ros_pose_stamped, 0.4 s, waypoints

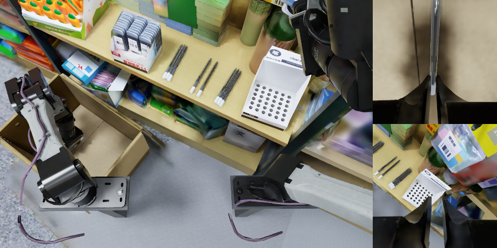R 177 -204 812, 90 0 -43, 17 -92 36, 15. L 286 440 25, -28 21 -94, 58 81 1, 7. Camera -116 -5 1154, 39 -2 -92, -1 -100 1
right_pose: {position: {x: 0.1768, y: -0.2042, z: 0.8123}, orientation: {x: 0.828, y: 0.170, z: 0.523, w: 0.108}}
right_gripper: {position: 0.0149}
left_pose: {position: {x: 0.2858, y: 0.4403, z: 0.0245}, orientation: {x: -0.299, y: -0.938, z: -0.061, w: 0.166}}
left_gripper: {position: 0.0074}

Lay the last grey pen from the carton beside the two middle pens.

right_pose: {position: {x: 0.1767, y: -0.2042, z: 0.8126}, orientation: {x: 0.829, y: 0.169, z: 0.523, w: 0.108}}
right_gripper: {position: 0.0146}
left_pose: {position: {x: 0.2880, y: 0.4360, z: 0.0544}, orientation: {x: -0.312, y: -0.933, z: -0.050, w: 0.175}}
left_gripper: {position: 0.0000}
